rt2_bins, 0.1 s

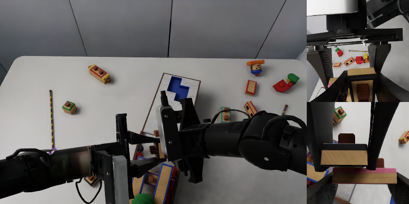R 189 -25 209, 36 57 -74, 85 12 51, 63. L 155 -2 230, 27 -93 -23, -85 -12 -50, 31. Camera -35 5 665, 58 1 -81, 1 -100 0

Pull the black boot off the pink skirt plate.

0 128 126 126 126 128 128 120 128 130 126 129 128 129 208
